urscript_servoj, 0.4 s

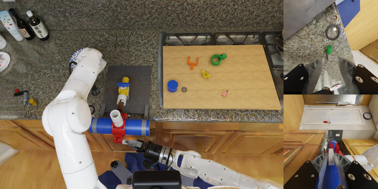R joints 99 37 -152 -125 -60 -5 -11, 277 126 63, 34 94 1, -1 0 100, 14. L joints 144 78 -99 -62 -39 -23 -67, 529 378 67, -2 41 -91, -80 54 26, 39. Camera -12 0 1031, 49 6 -87, 0 -100 -7
servoj([1.7350, 0.6468, -2.6511, -2.1794, -1.0427, -0.0952, -0.1849]) # right
rq_move(214) # right
servoj([2.5120, 1.3676, -1.7199, -1.0764, -0.6767, -0.3943, -1.1775]) # left
rq_move(139) # left

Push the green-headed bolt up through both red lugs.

rq_move(255) # right
servoj([2.3688, 1.1581, -1.7225, -1.1331, -0.6992, -0.5325, -1.0842]) # left
rq_move(137) # left
